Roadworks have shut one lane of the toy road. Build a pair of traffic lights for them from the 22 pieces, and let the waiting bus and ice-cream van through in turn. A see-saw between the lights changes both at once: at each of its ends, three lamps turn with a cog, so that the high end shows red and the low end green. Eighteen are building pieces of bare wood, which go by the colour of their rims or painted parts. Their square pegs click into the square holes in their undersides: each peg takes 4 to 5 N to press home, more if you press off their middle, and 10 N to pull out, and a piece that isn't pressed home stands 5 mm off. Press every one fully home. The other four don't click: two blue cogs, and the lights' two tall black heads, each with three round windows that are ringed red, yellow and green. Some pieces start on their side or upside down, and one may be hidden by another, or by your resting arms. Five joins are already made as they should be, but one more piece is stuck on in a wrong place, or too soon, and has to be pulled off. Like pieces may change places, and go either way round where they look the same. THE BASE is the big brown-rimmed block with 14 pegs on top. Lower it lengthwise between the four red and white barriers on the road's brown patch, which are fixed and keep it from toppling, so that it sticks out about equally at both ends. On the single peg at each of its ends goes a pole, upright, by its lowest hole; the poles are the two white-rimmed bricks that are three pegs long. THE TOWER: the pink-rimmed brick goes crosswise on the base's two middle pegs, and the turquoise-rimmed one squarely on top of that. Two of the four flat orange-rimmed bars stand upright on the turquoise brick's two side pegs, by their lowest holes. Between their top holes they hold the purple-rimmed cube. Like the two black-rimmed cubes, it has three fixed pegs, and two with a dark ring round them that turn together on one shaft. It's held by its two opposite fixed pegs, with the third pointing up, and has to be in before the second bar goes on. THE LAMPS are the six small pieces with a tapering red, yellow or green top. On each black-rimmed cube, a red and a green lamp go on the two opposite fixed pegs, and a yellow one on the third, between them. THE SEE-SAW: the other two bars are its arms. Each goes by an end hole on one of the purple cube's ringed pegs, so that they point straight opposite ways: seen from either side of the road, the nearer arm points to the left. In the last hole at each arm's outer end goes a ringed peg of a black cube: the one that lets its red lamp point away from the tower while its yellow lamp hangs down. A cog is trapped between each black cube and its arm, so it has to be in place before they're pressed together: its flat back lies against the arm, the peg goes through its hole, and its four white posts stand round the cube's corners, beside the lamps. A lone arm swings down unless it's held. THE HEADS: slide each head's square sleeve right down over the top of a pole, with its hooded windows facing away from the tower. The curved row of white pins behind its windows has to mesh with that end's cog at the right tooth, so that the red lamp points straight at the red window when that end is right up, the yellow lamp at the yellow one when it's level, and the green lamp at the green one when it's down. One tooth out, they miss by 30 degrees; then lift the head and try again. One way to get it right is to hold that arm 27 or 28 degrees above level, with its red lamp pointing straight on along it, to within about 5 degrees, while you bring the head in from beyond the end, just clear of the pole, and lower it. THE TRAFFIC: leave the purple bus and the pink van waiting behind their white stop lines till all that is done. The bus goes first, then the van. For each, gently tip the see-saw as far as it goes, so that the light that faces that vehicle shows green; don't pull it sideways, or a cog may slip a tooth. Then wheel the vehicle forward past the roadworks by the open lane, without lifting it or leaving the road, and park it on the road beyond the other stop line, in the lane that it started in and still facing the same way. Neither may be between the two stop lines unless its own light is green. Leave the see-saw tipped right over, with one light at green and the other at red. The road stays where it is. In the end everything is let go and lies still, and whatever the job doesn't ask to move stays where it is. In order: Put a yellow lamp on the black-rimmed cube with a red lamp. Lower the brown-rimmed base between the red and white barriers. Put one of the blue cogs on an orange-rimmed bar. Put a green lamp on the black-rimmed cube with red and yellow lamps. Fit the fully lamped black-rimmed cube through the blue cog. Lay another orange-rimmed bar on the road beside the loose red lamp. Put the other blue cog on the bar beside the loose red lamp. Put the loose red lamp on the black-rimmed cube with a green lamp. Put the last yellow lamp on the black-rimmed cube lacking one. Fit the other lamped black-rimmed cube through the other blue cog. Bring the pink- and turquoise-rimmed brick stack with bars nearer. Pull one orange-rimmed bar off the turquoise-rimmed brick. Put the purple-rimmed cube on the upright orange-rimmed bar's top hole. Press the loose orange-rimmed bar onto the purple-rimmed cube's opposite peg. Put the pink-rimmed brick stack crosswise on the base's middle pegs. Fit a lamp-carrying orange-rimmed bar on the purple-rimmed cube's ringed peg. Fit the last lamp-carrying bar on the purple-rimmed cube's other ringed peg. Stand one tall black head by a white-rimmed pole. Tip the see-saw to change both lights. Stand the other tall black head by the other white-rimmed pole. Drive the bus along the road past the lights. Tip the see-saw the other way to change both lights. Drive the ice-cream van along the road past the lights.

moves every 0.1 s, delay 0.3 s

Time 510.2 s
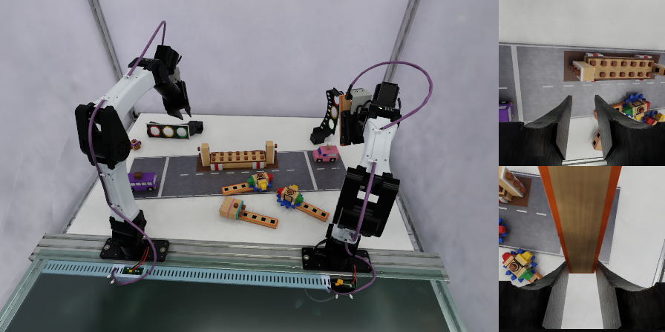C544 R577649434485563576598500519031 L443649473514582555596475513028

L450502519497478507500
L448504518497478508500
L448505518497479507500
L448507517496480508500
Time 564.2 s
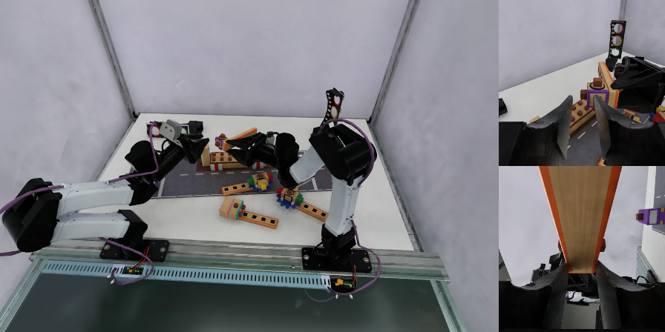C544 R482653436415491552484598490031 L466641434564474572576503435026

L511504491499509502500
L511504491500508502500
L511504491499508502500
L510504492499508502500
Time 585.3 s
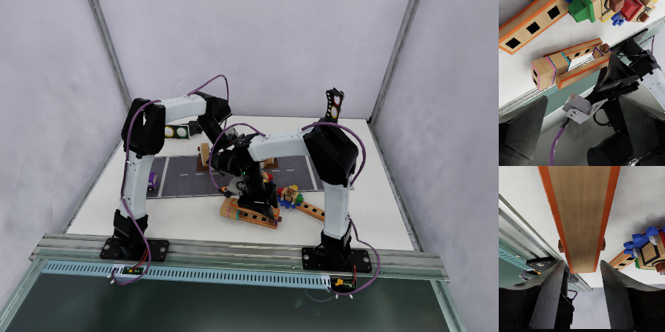C544 R518692394519598495532499595044 L488677430553577464583445505087

R500481499499499500500
R500473499499499501500
R494466500500499505500
R488462501502500510500
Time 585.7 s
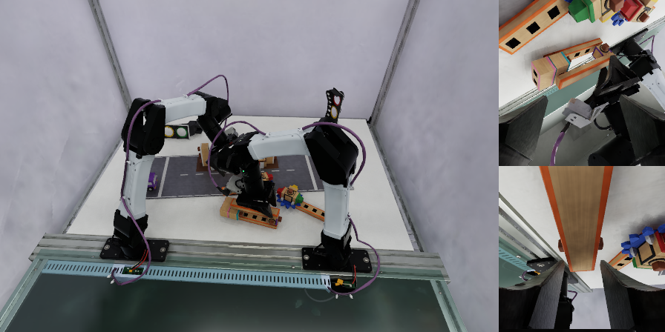C544 R517690395518598495533498595044 L488677430553577464583445505087

R480466502503500515500
R476472503505500519500
R482482501503500515500
R481494502503500515460
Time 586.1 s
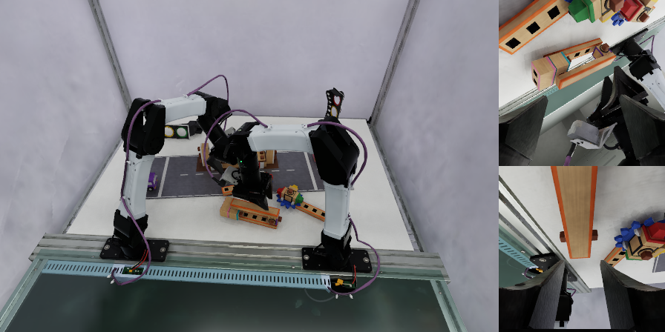C544 R513682398511599498532498595044 L488677430553577464583445505087

R479502503504500514460
R478506504504499514470
R484510502503500511500
R490512499501500508500
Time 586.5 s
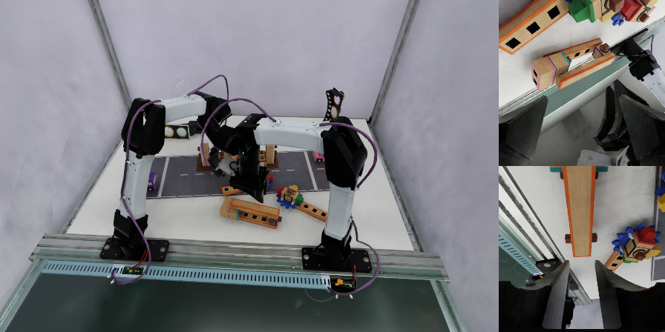C544 R508677398499600502533499595016 L488677430553577464583445505087

R493512498501500506500
R494512498501500505500
R495509498501500505500
R496509497501500504500
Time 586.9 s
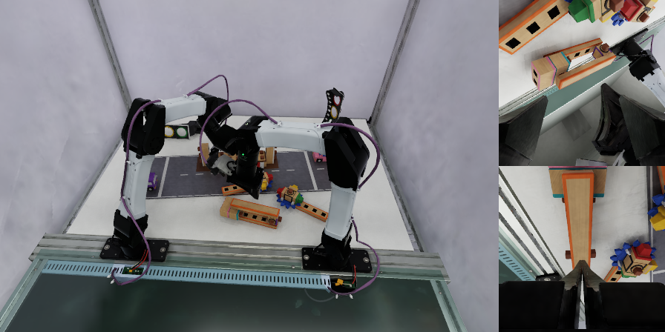C544 R504680400490599504533499595000 L488677430553577464583445505087

R498510497500500504500
R499508496500500503500
R499505496500500503500
R499502496500500503500
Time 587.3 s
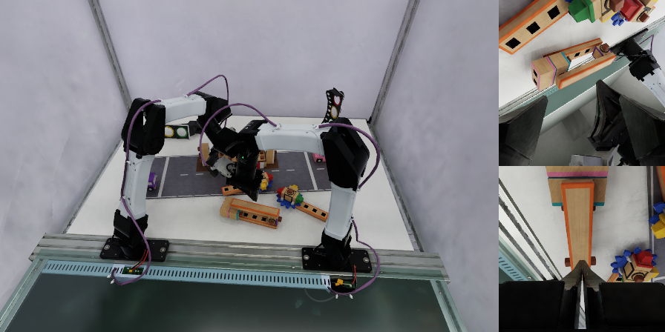C544 R502682401489599505533499595000 L488677430553577464583445505087

R499502496
R500502496
R501502496
R501502495
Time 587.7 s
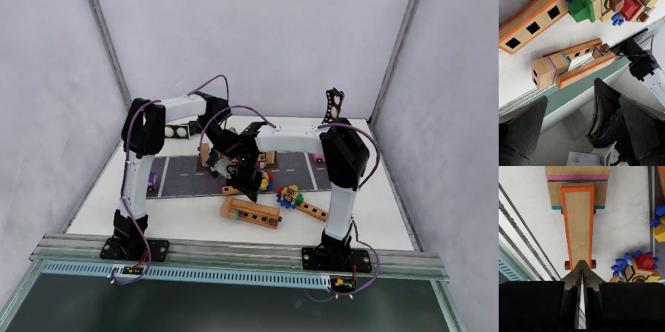C544 R502684401488599505533499595000 L488677430553577464583445505087

R501502495
R501502495
R501502495
R501502495
R500501496
R499500498
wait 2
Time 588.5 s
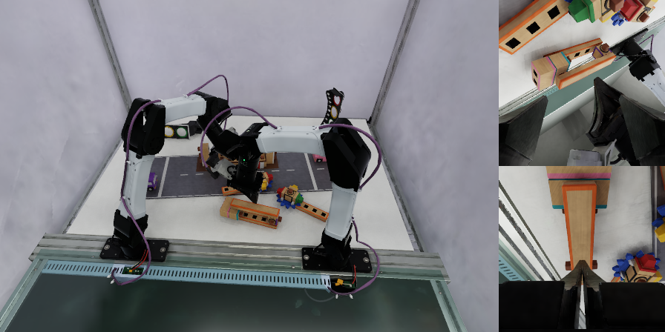C544 R503684400487599505533499595000 L488677430553577464583445505087

hold
hold
R500504499
R500506499
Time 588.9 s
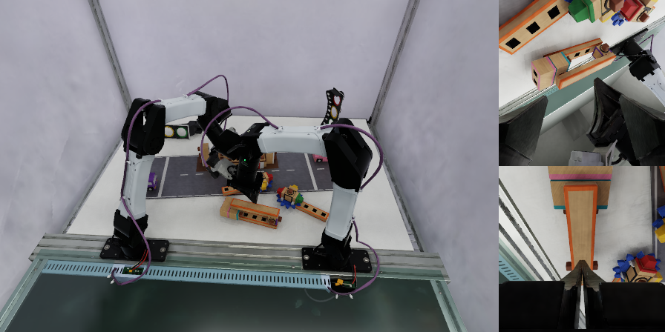C544 R502684400486599505532500595000 L488677430553577464583445505087

R500509499
R499509500
R499510500
R498509501
R498510501
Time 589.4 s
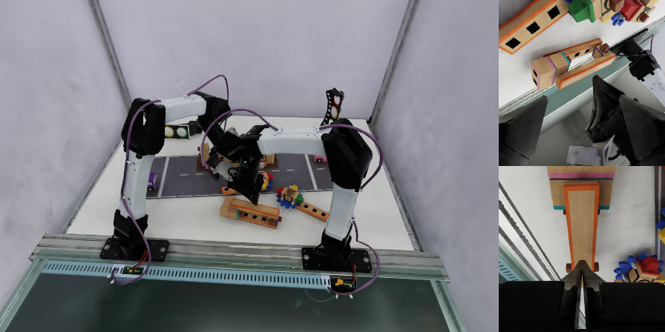C544 R503686400486599505532500595000 L488677430553577464583445505087

R498510501
R499510500
R501510499499500499500
R502512498499500497500
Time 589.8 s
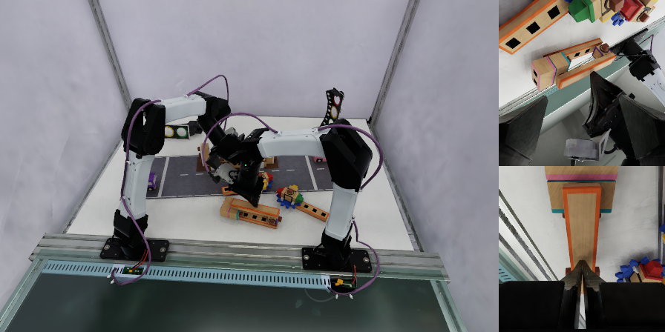C544 R503688399486599505532500595000 L488677430553577464583445505087

R504515497498500496500
R507520495496500494500
R510525492495500492500
R514529490494500490500
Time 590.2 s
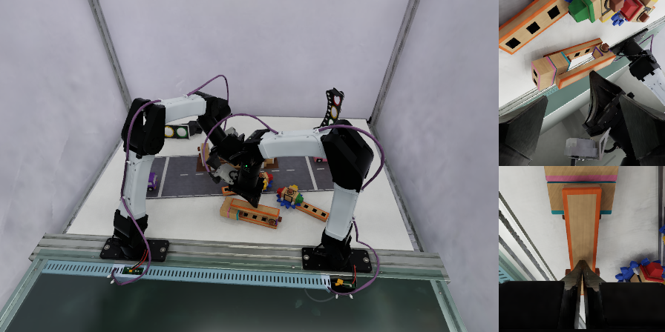C544 R503689399485599506532500595000 L488677430553577464583445505087

R517533489492500488500
R517530489493500488500
R517530489493500488500
R513524491494500490500
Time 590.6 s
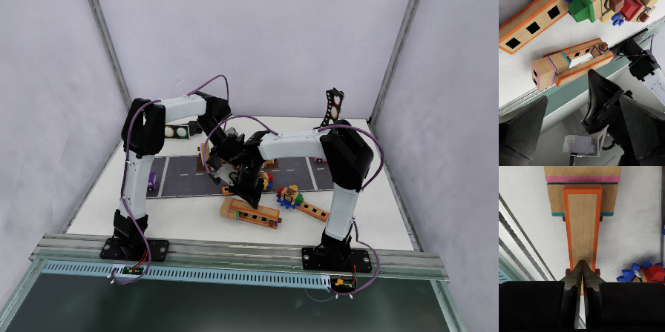C544 R503690399485599505532500595000 L488677430553577464583445505087

R509518494496500492500
R506512497497500495500
R502506499499500497500
R500499500499500498500
R498491501500500499500
R499487502
R499483502
R498485502
R498488502
R499492501
R499492501
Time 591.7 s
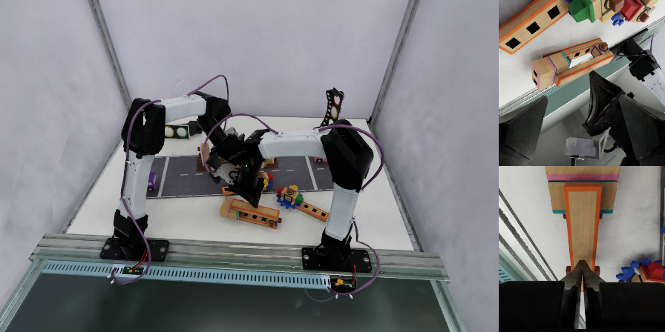C544 R503689399485599505532500595000 L488677430553577464583445505087

R498492502
R497492502
R497492502
R497492503
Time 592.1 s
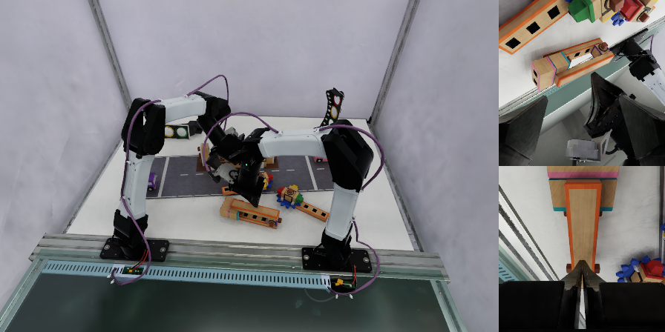C544 R503688399486599505532500595000 L488677430553577464583445505087

R497492503
R497492503
R497492502
R496492502
R497494502
R498495502
R499496501
R499496501
